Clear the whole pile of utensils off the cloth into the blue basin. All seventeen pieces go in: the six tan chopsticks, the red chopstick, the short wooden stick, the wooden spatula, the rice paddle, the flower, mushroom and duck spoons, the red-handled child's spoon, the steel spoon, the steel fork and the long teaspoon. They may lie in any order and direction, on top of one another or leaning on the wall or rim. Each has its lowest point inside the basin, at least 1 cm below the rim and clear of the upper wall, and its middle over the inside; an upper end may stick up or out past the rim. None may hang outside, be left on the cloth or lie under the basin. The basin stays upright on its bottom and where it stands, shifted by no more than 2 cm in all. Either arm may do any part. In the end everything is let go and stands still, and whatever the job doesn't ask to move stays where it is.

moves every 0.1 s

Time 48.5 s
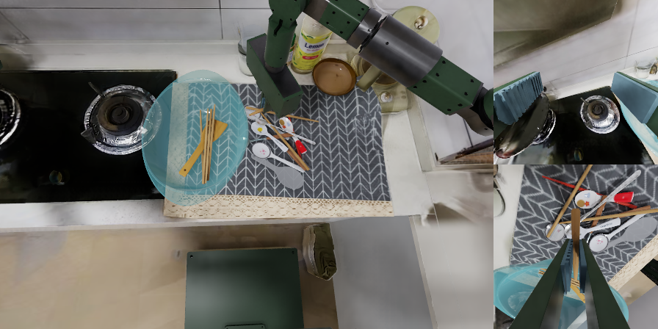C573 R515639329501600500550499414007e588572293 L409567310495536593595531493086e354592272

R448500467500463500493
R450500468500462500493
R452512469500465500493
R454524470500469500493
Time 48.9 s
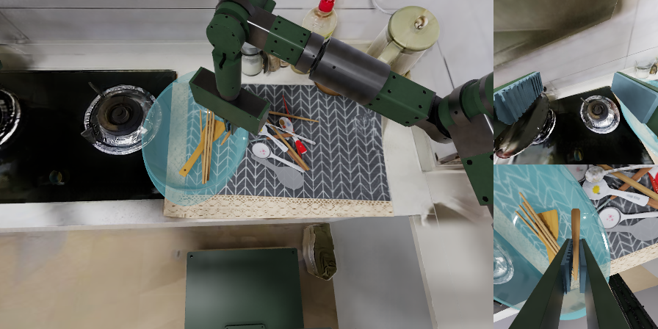C573 R493642315500600500589500454007e573574291 L409567310495536593595531493086e354592272

R471543480500483500493
R487558491500495500493
R496547496
R499531498
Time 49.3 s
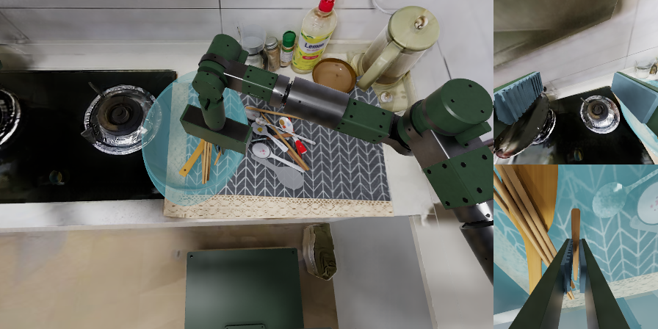C573 R488662311501600500593499463007e567584290 L409567310495536593595531493086e354592272

R499515500500500500516
R500505500500501500516
R500501500500500500507
hold
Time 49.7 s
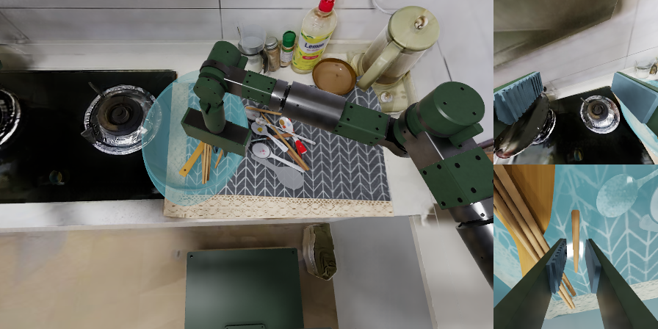C573 R488664311500600500593499463023e567586290 L409567310495536593595531493086e354592272

hold
hold
R500486500
R500472500
R505453502500485500500
